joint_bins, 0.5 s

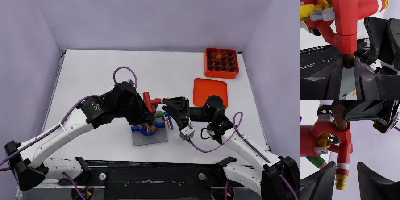R joints 25 60 28 26 -60 -88, 227 -51 258, 7 100 -6, 11 5 99, 33. L joints -51 71 71 -45 5 -72, 176 12 259, 38 -59 -71, 18 -71 68, 17. Camera -166 15 965, 51 0 -86, 0 -100 0

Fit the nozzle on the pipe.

114 98 144 73 147 183 97 128 128 128 128 128 128 0
